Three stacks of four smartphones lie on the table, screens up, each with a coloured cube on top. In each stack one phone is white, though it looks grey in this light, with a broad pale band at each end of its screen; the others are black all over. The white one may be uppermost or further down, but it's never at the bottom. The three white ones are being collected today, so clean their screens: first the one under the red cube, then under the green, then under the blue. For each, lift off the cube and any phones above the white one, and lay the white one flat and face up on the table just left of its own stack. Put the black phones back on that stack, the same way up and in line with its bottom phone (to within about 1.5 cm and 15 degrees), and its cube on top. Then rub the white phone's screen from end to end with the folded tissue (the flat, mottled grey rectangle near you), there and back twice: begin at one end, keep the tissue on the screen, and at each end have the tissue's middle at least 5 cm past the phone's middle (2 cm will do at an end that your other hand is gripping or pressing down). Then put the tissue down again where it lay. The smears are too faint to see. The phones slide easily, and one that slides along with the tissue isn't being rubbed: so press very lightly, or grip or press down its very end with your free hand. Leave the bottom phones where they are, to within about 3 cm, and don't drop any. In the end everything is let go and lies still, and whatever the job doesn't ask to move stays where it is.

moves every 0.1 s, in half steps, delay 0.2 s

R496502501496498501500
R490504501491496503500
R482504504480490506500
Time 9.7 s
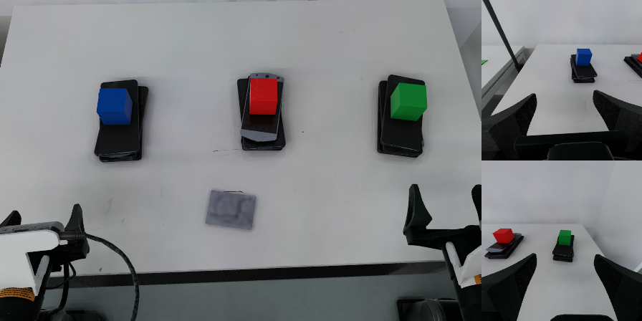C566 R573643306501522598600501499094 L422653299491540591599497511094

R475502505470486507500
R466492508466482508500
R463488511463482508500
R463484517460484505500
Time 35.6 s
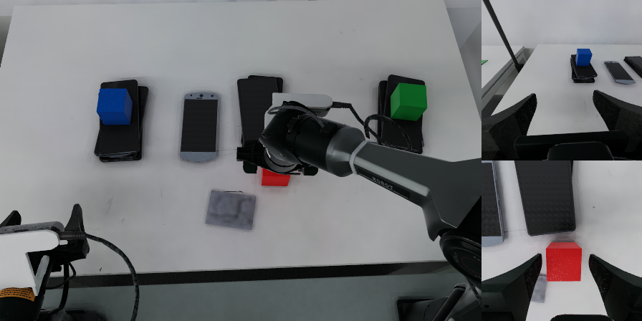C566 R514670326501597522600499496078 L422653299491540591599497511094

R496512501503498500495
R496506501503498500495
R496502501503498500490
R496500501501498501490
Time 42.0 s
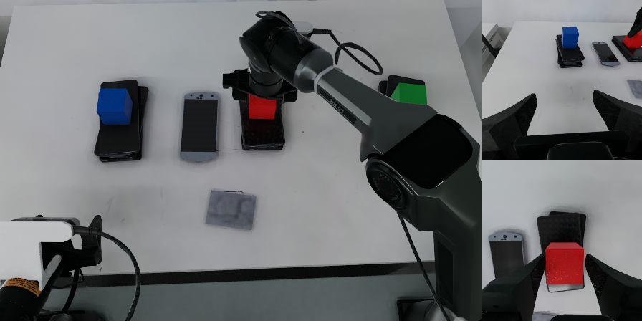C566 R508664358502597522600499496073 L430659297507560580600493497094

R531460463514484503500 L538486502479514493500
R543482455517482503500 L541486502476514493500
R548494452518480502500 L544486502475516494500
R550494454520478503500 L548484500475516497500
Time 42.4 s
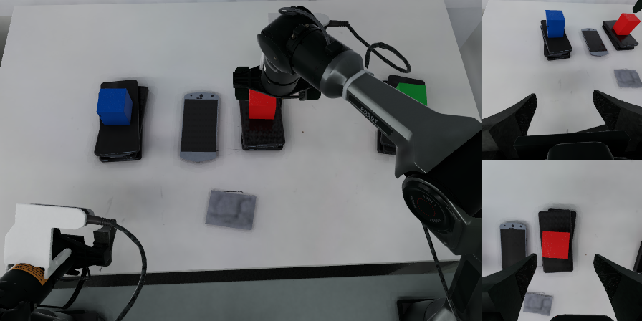C566 R513654351499596527600501502093 L436659296516571569599489489094

R550496454521478504500 L551486500473516498500
R547498456520478503500 L549488502473512498500
R546500455520478503500 L551488503472512503500
R547502454520478503500 L557488503470512504500
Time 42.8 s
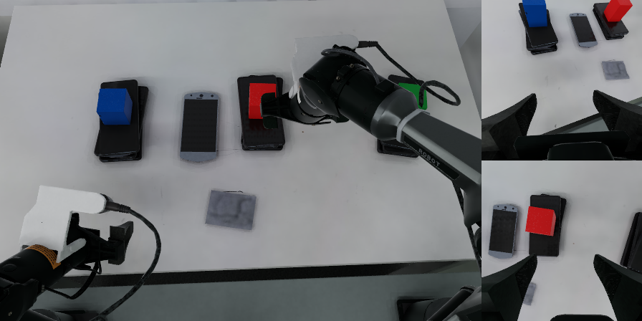C566 R523653341494594535599502512093 L443658296523580555597486481094

R546504455520480503500 L555490505472510505500
R546504455518480502500 L562492506472508508500
R546506455518478502500 L569494508470508513500
R541506456517478503500 L569494508472506514500
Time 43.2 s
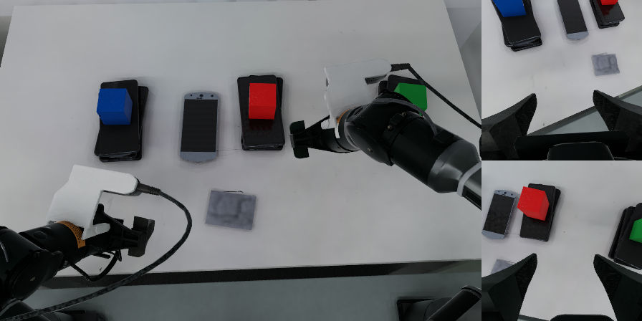C566 R533652331489590542598502521093 L452658296524589540596484477094

R541508456517478503500 L572496510476504515500
R538508456516480504500 L576500509477502517500
R540510455514480503500 L579500512479500515500
R520508475510484501500 L578502513482496515500
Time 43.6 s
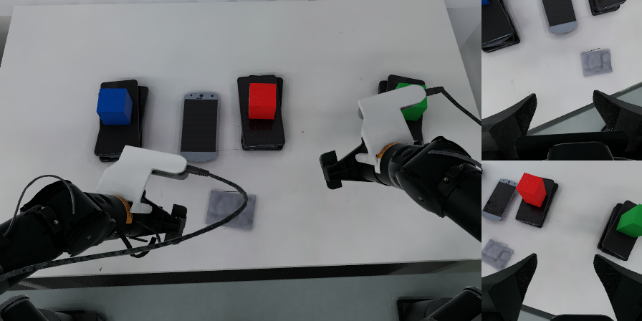C566 R543651321483585549595500531093 L465660299518595524596488475094

R501508496506490503500 L575502513484494515500
R489506511503496503500 L566500510487492515500
R484506515 L544494505491494511500
R484506515 L531490503493494510500
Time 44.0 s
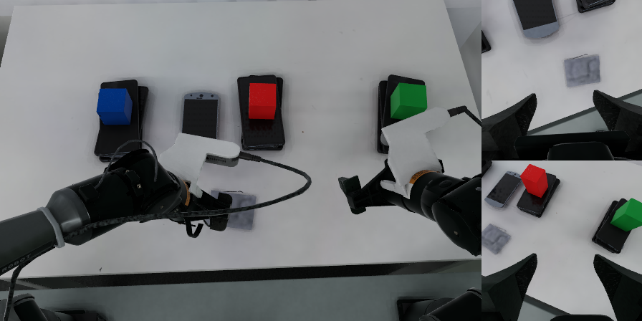C566 R548652315479583552592499538093 L479663303511598515597493477094

R484508515 L524488504496492510500
R489508514 L524486504497492508500
R490504510 L518482502499494507500
R494502506 L511480500499494507500
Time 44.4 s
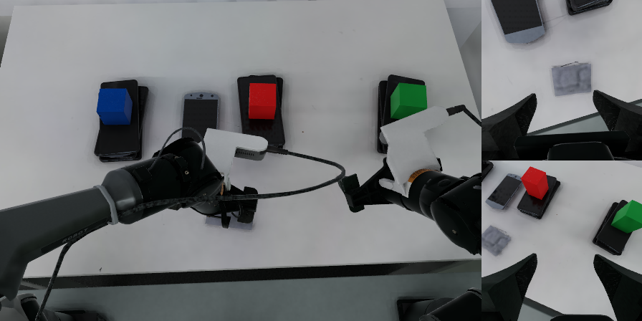C566 R547652316479582553592499538093 L487666305506599511598496481094

R496498501 L507476499499496507500
R497496503 L504474499499496504500
R499498501 L503472497499496504500
L503472497500496506500
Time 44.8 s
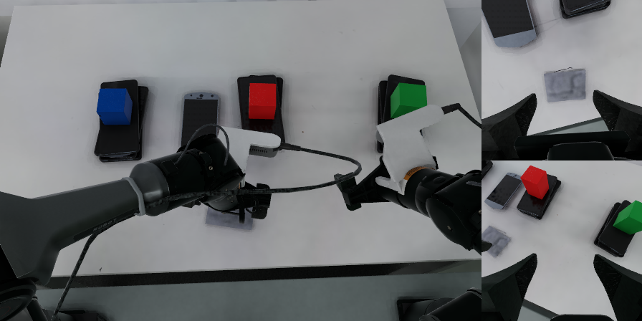C566 R547653317479582553592499539093 L491668307504599511599498483094

L503472494500496506500
L496470493
L490468493
L487464493
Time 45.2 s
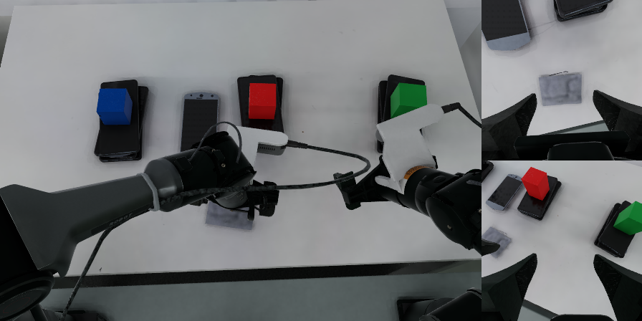C566 R546653317478582553592500539093 L494669308503599510599499484094

L487464493
L487464493
L486464491
L489468491
L492476494
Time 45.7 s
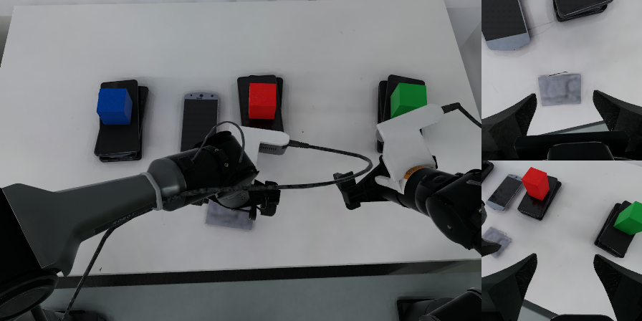C566 R546653317478582553592500539093 L494669308502599510599500485094

L496486496
L497494497
hold
hold
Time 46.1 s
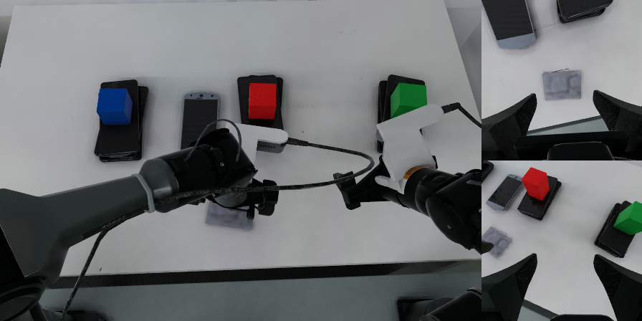C566 R546653317478582553592500539093 L493665307501599510599501485094

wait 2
L500522511
L500540517
L497548520
L496554516
L496552510
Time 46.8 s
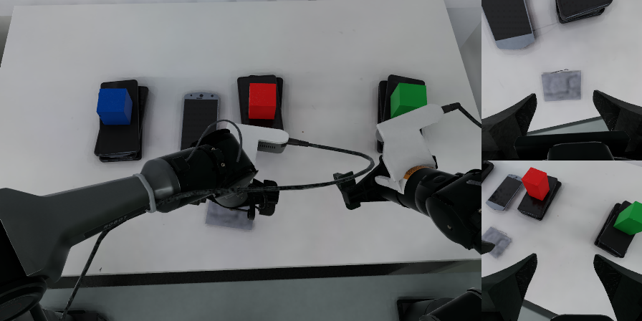C566 R546653317478582553592500539093 L494667307501599511599500485094

L497546506
L496542504
L496536504
L494532503
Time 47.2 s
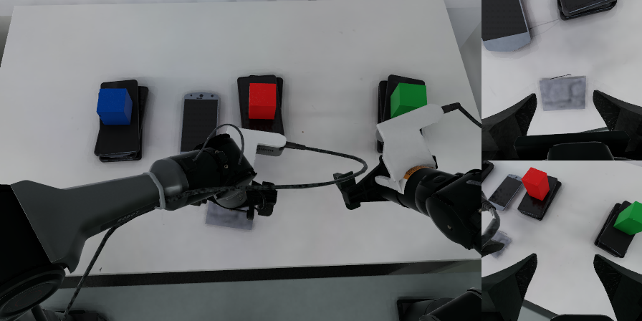C566 R546653317478582553592500539093 L493672309501599511599501485094

L494530503
L494532503
L494532503
L494526503
